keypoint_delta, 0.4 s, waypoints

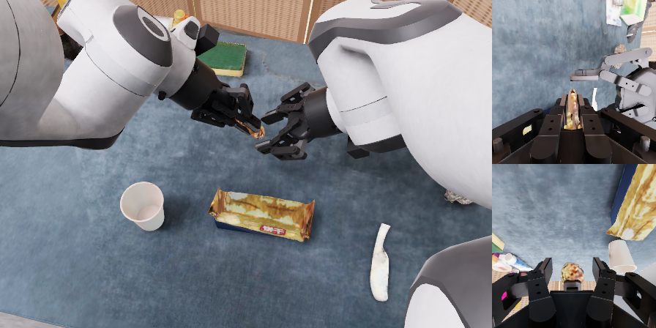R 38 670 404, -69 71 14, -19 0 -98, 50. L 3 653 410, 69 72 -12, 70 -70 -14, 11. Camera 823, 0 89 45, 100 0 0

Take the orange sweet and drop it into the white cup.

R532471489507505508504504488 L459484468458540504469518501
